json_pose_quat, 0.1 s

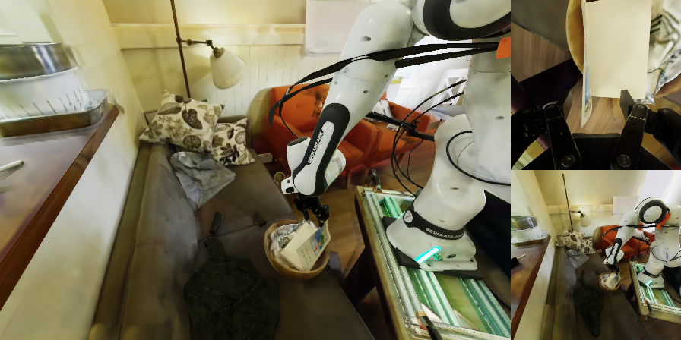R 287 -69 283, -33 15 -93, 74 -57 -35, 60. Camera 423 433 900, 16 -77 -61, -98 -20 0
{"arm": {"position": [0.287, -0.069, 0.283], "rotation": [0.141, -0.879, -0.440, 0.116], "gripper": 0.060}}

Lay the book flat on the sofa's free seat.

{"arm": {"position": [0.276, -0.069, 0.258], "rotation": [0.122, -0.885, -0.436, 0.112]}}
